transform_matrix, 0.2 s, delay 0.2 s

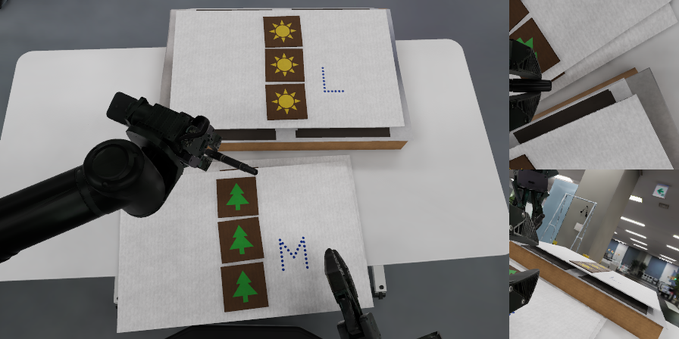R 283 -165 122, 96 29 -2, 10 -40 -91, 31. L 485 68 125, 23 -20 -95, 86 -42 29, 16. Camera 168 -16 867, 36 0 -93, 1 -100 1
right matrix: 0.268 0.100 0.958 0.283 -0.869 -0.403 0.286 -0.165 0.415 -0.910 -0.021 0.122; gripper: 0.031
left matrix: 0.454 0.861 0.231 0.485 0.888 -0.416 -0.196 0.068 -0.073 0.294 -0.953 0.125; gripper: 0.016

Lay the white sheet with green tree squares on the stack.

right matrix: 0.298 0.061 0.953 0.238 -0.914 -0.269 0.303 -0.175 0.275 -0.961 -0.024 0.102; gripper: 0.032
left matrix: 0.537 0.814 0.222 0.472 0.843 -0.529 -0.099 0.113 0.036 0.240 -0.970 0.118; gripper: 0.000
